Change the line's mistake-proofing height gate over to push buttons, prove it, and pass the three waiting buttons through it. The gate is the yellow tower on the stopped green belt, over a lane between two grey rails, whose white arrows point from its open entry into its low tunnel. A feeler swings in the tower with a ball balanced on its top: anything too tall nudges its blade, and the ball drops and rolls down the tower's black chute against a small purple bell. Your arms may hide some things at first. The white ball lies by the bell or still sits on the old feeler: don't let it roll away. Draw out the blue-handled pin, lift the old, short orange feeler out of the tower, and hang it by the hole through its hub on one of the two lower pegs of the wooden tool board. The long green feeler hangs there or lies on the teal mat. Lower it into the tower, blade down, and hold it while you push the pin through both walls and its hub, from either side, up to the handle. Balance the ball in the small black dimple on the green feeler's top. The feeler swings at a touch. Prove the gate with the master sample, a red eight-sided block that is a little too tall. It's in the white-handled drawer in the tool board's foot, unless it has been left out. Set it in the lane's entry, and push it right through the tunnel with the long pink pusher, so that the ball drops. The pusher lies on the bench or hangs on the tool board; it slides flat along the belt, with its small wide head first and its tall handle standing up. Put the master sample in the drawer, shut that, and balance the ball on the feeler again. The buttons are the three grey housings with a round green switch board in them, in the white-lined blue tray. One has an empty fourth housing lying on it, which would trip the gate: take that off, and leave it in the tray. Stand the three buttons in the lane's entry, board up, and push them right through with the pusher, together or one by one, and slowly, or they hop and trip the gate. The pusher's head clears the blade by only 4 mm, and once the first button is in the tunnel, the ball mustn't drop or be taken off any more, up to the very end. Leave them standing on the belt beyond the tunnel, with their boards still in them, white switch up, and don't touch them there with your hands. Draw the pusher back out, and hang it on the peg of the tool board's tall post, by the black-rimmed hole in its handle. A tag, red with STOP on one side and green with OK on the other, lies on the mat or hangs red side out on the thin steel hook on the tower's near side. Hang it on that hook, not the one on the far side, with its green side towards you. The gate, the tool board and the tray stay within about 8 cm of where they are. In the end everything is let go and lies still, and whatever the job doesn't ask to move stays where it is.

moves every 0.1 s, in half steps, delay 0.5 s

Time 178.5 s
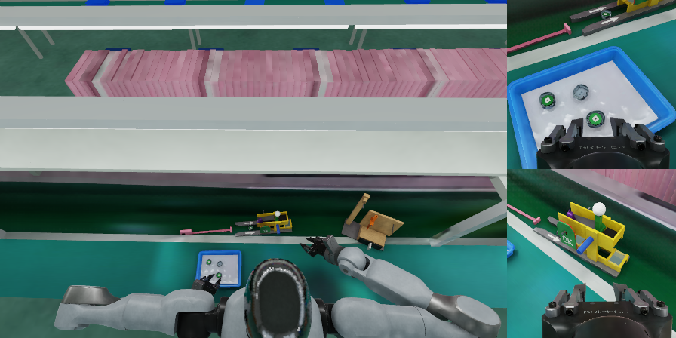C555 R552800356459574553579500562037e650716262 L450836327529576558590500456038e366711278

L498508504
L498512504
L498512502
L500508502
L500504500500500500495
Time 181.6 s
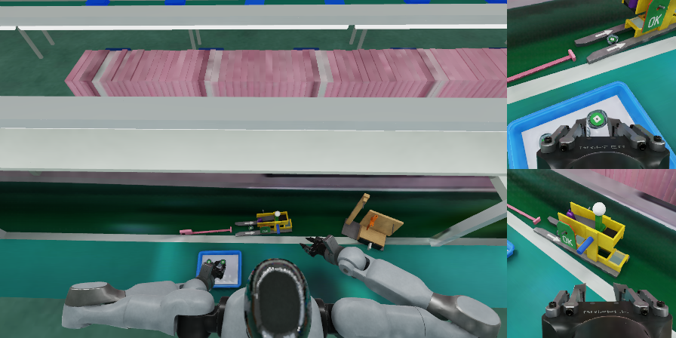C555 R552800356459574553579500562037e650716262 L459827345525576559592500461028e366718281

L526510554e520562529
L535508570502494500500
L515506545
L517510545502496500500
L523520553500494500500
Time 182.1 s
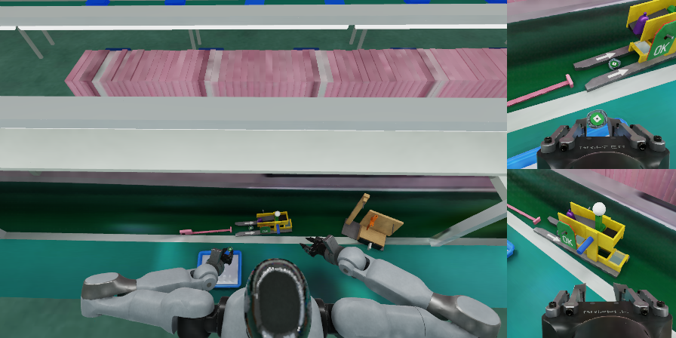C555 R552800356459574553579500562037e650716262 L465826358522576560594500465028e369731289

L532522568502494500500
L515514543
L511514539500496502500
L517518541500494500500
L521514547e529542520
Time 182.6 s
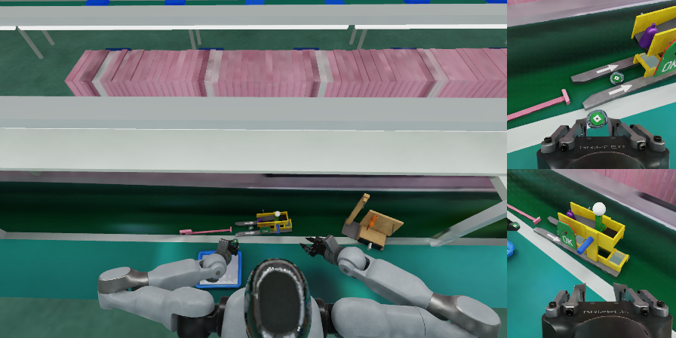C555 R552800356459574553579500562037e650716262 L473829371520576562595500469028e374743297

L510514537500496500500e525534512
L508512530
L508510524500496502500
L507508520
L509504515
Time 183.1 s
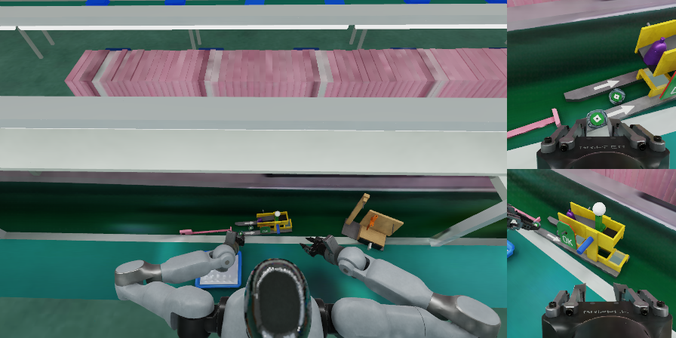C555 R552800356459574553579500562037e650716262 L478834382518576563596500473028e381753304

L503504514
L505502514
L505502514
L505502512500498498500
L505502512
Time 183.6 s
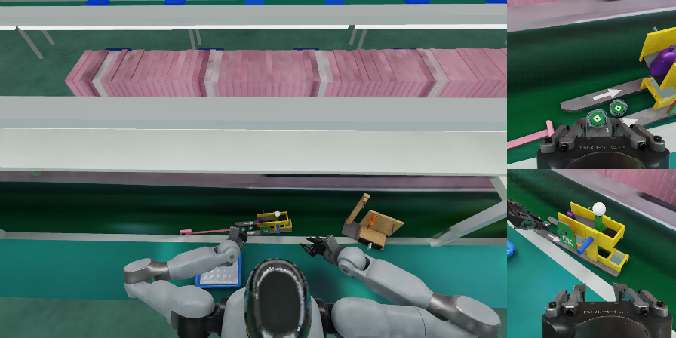C555 R552800356459574553579500562037e650716262 L480836387516576563597500474028e385758307

L505500508
L502498504
hold
hold
hold
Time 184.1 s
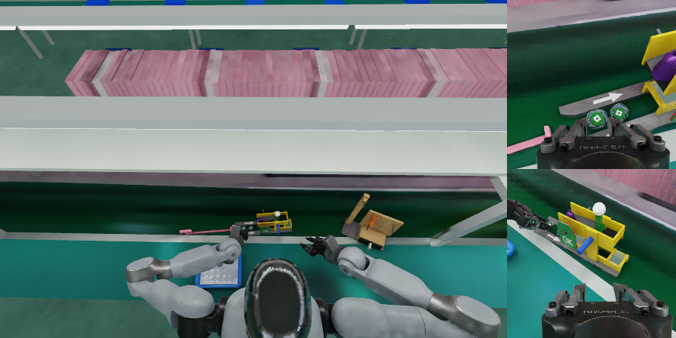C555 R552800356459574553579500562037e650716262 L481837389516576563597500475028e387759308

L502504502
L502512504
L502514504
L500512500
L500512498
L500514498
L500516496
L500514496
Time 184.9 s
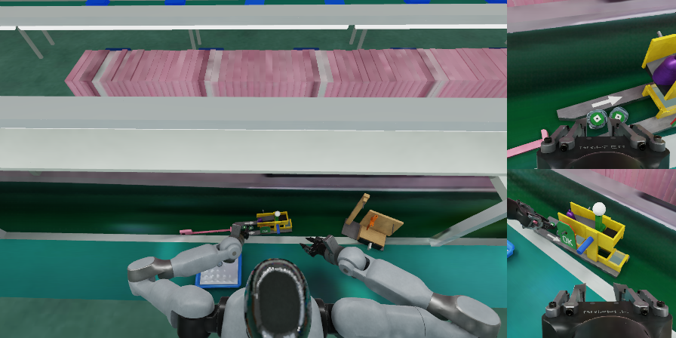C555 R552800356459574553579500562037e650716262 L482839390516576563597500475028e388760308

L500510496500500500514
L500506498500500500507
L500504498
hold
hold
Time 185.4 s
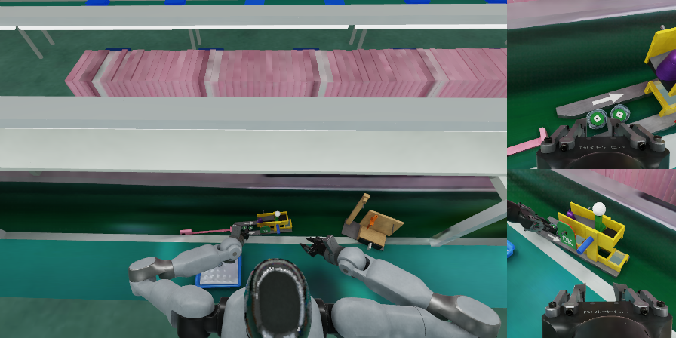C555 R552800356459574553579500562037e650716262 L482841390516576563597500475029e388760308

hold
hold
hold
hold
hold
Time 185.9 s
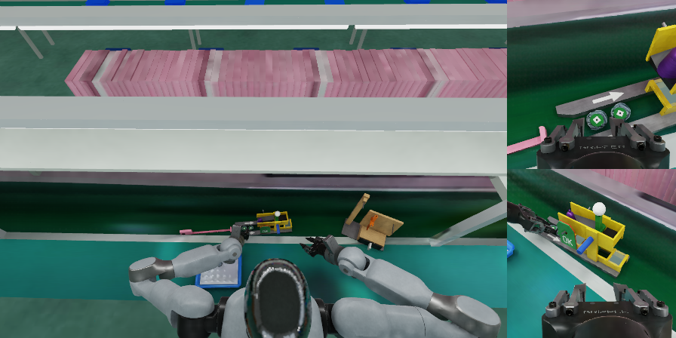C555 R552800356459574553579500562037e650716262 L482841390516576563597500475035e387759307

L499480492
L497458484
L486448473
L478450467
L465472454
L457486449
L465496460
L467498458e473474460
L461498452e469466452
L448500445
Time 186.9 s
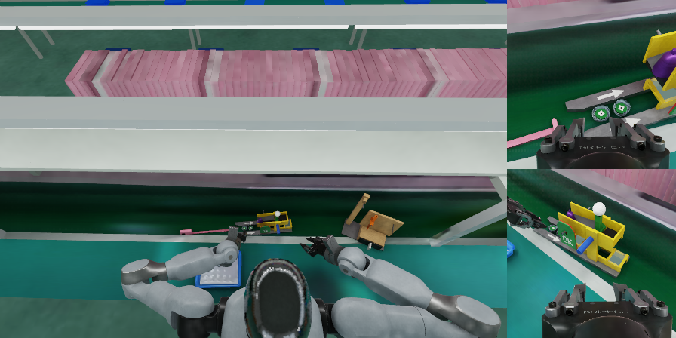C555 R552800356459574553579500562037e650716262 L477833383516576564597500476035e382754303

L468496466
L468498464
L459498455
L446502443
L469500462
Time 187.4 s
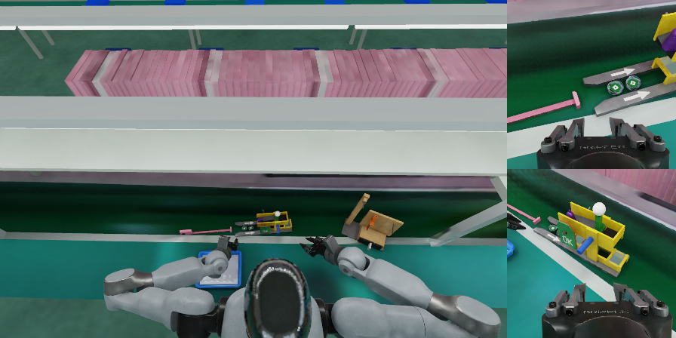C555 R552800356459574553579500562037e650716262 L465833372516576564597500476035e374744293

L470498464498500502505
L461496456500500500505
L446500443
L465502460
L470502464
